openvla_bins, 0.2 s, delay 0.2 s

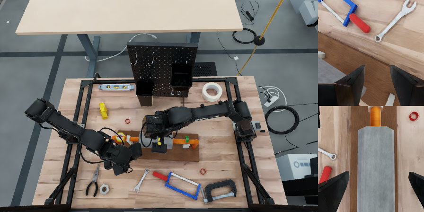R -17 141 884, -34 39 86, 7 -90 43, 80. L -126 250 874, 47 46 76, -86 42 28, 33. Camera 1029, -3 -45 -89

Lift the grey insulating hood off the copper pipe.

128 128 128 128 128 128 255 131 137 131 135 127 144 102
